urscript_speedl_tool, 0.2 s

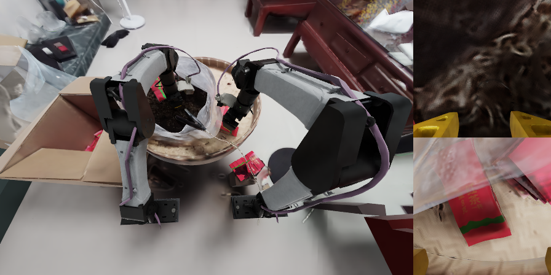R 130 456 299, -6 100 5, 59 0 81, 82. L -145 490 424, 1 100 8, 43 7 -90, 36. Camera 981, 2 91 42, 100 -2 0

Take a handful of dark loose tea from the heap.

speedl(in_tool([0.000, 0.000, 0.000, 0.00, 0.00, 0.00]), a=5) # right
rq_move(39) # right
speedl(in_tool([0.002, 0.000, 0.000, 0.01, 0.01, 0.01]), a=5) # left
rq_move(161) # left
